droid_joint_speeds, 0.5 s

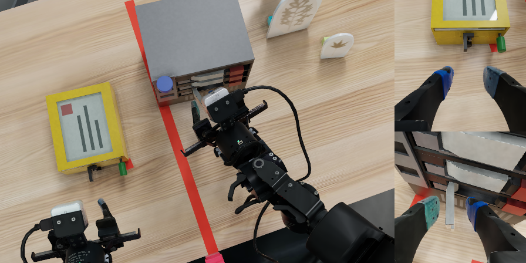R joints 3 12 -31 67 19 -12 1, 347 -91 69, 87 17 -47, 20 -98 1, 28. L joints 28 -29 17 101 -23 14 14, 233 155 86, 76 -11 -64, -14 -99 1, 34. Camera 137 -2 817, 21 -8 -98, -35 -94 0

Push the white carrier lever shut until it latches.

[-0.24, -0.20, 0.01, -0.08, -0.06, -0.22, 0.47, 1.00, 0.00, 0.00, 0.00, 0.00, 0.00, 0.00, 0.00, 0.63]
